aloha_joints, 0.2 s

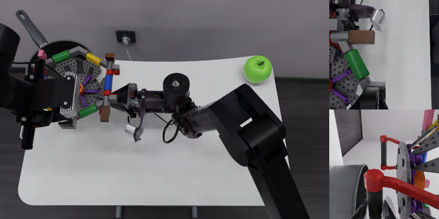R joints 35 142 75 65 -55 -94, 376 121 124, 2 100 -2, -1 2 100, 13. L joints -10 83 79 -73 26 80, 279 180 253, 6 -48 -87, -100 1 -8, 12. Camera 19 -13 841, 42 -2 -91, 0 -100 2
[-0.177, 1.457, 1.385, -1.277, 0.462, 1.392, 0.13, 0.605, 2.486, 1.311, 1.141, -0.956, -1.642, 0.15]

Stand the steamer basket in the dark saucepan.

[-0.177, 1.460, 1.388, -1.279, 0.471, 1.396, 0.00, 0.591, 2.485, 1.281, 1.188, -0.961, -1.632, 0.00]
